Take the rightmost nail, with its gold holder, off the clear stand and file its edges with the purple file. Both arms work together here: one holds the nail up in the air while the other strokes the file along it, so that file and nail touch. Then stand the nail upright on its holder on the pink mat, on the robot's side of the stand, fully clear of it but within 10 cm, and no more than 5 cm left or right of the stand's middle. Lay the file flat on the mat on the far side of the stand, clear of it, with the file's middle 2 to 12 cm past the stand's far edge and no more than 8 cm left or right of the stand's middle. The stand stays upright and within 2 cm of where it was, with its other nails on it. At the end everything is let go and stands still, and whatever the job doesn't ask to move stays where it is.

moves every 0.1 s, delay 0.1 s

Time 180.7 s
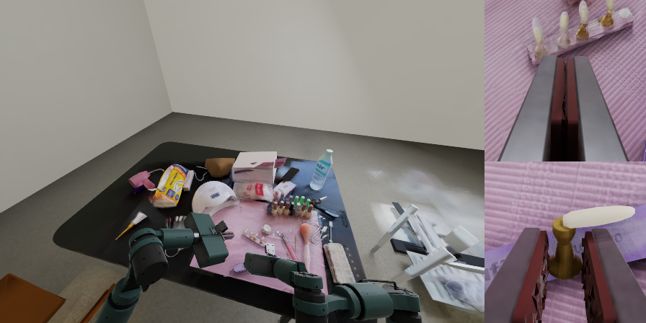C538 R516654306478584549597526499010e597627270 L492637320563567540552502414000e422639243 E500538

R502500491522490497491
R501500492521490498491
R502500492521489498491
R502499492521490497491
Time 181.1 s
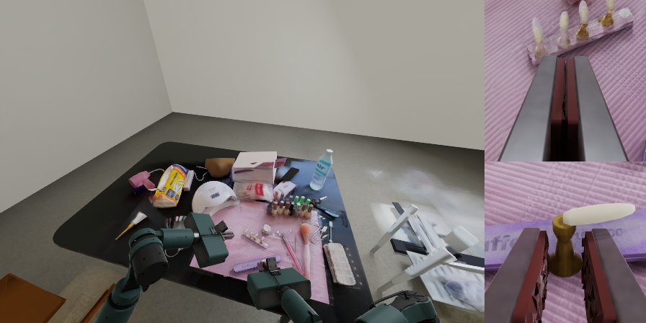C538 R517653303471565570596519522010e606629267 L492637320563567540552502414000e422639243 E500538

R501499491522490497491
R500500491520490498491
R501502492518491498491
R501505494514494498491
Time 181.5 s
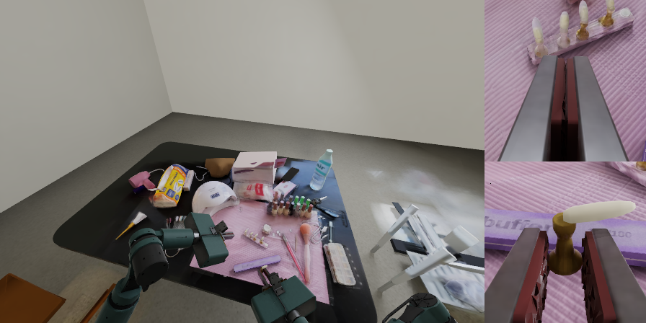C538 R517653298461543581591507541010e613628266 L492637320563567540552502414000e422639243 E500538

R501508496510496499491e504498503
R500511498505497500491e502498504
R500511500
R501508501
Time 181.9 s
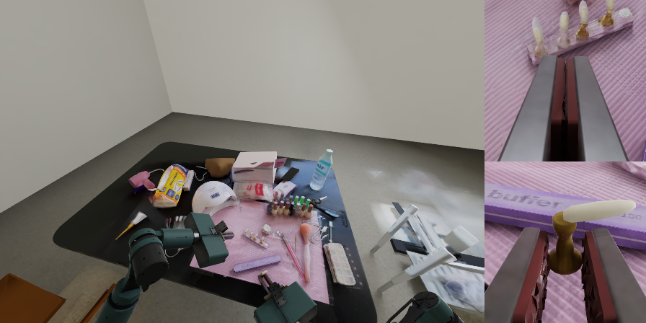C538 R517657297456533583589501546010e615628266 L492637320563567540552502414000e422639243 E500538

R500505500
R500502500
hold
hold
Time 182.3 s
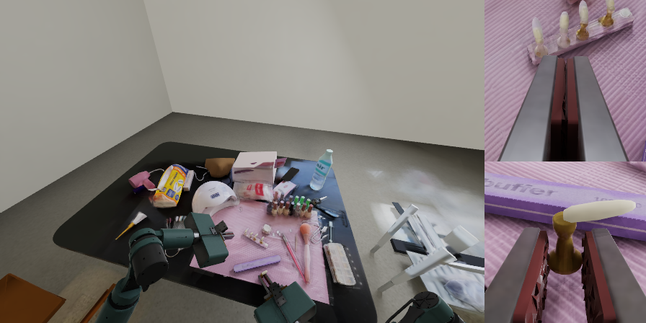C538 R517659297456533584589500546010e615628266 L492637320563567540552502414000e422639243 E500538

hold
R500502500
R500503500
R500502500
R500502500
hold
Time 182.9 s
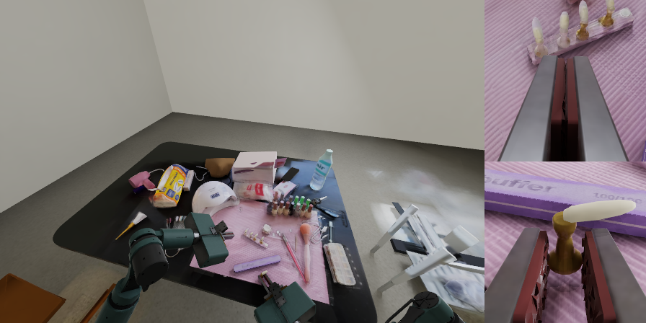C538 R517660297456533584589500546010e615628266 L492637320563567540552502414000e422639243 E500538

R500502500
hold
R500502500
hold
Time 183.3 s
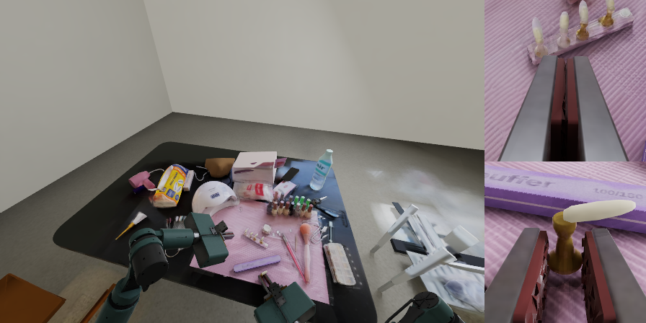C538 R517660297456532584589500546010e615628266 L492637320563567540552502414000e422639243 E500538

R500502500
R500502500
R500500500
hold
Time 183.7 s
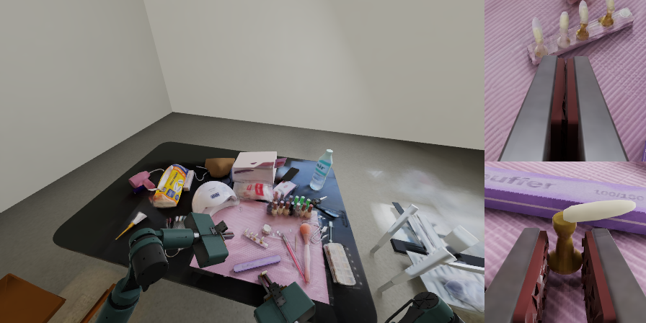C538 R517660298456532584589500546010e615628266 L492637320563567540552502414000e422639243 E500538

hold
hold
R500500500500500500514
R500500500500500500508
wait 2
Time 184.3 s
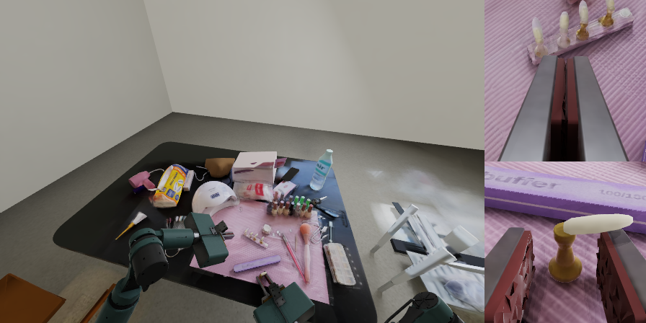C538 R517660297456532584588500547020e615628266 L492637320563567540552502414000e422639243 E500538

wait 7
R501500498
R502500496
R504499492
R506499489
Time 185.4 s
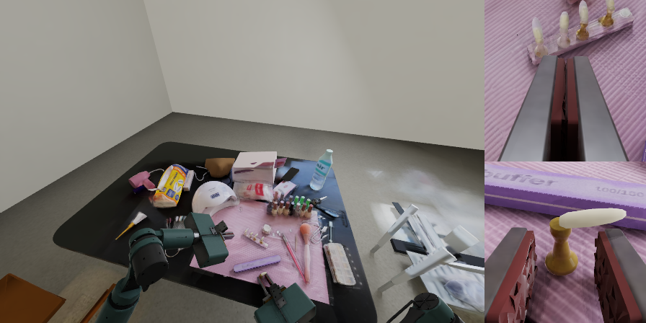C538 R517660296456532584589500546019e616628266 L492637320563567540552502414000e422639243 E500538

R507495489
R507491489498501501500 Le508499495
R508488494494502504504 Le509499495
R508486499490503505500
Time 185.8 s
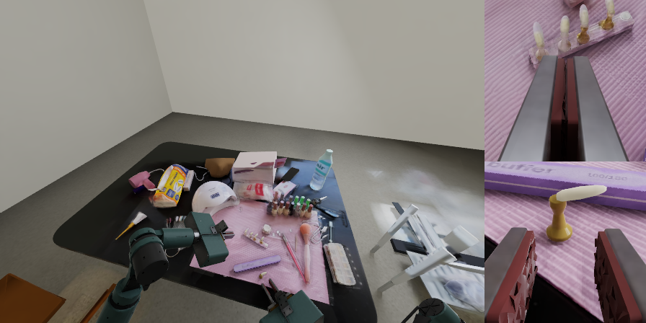C538 R521658291456534583589503545020e618629263 L492636320564566540551503414000e423639243 E500538

R510487502486505508500
R512489504483507510500
R513489505481508510500
R513490505481508511500
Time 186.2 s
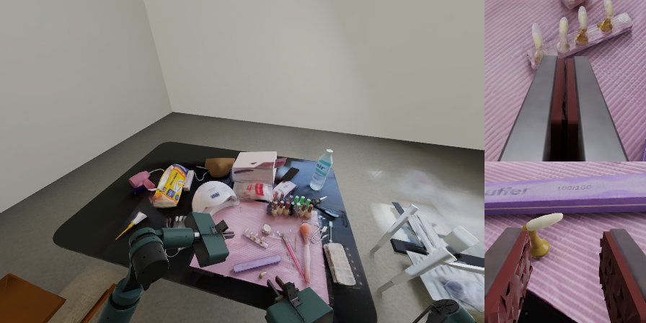C538 R525653292458547578591524534022e624627263 L493636320564566540551502414000e424639242 E500538

R513490505481508510500 L501500498
R513490505481509509500 L502501497499500501500e511498497
R513491505481511509500 L508504493497500504514e518495499
R513490505482511508500 L514505488496500506506
